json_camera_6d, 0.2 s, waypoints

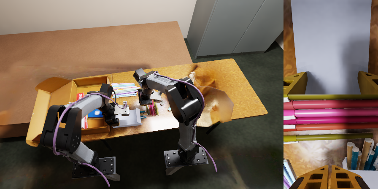R 7 50 917, -14 52 84, 13 85 -51, 0. L -136 130 882, 34 48 81, 9 84 -54, 60. Camera 854, -2 -53 -85
{"right": {"position": [0.007, 0.050, 0.917], "rotation": [0.982, -0.033, 0.186, 0.125, 0.852, -0.509], "gripper": 0.000}, "left": {"position": [-0.136, 0.130, 0.882], "rotation": [0.938, -0.252, -0.238, 0.089, 0.839, -0.538], "gripper": 0.060}}

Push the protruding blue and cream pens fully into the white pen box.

{"right": {"position": [0.013, 0.068, 0.935], "rotation": [0.984, -0.062, 0.168, 0.144, 0.830, -0.539], "gripper": 0.000}, "left": {"position": [-0.138, 0.134, 0.884], "rotation": [0.941, -0.247, -0.231, 0.089, 0.840, -0.536], "gripper": 0.060}}
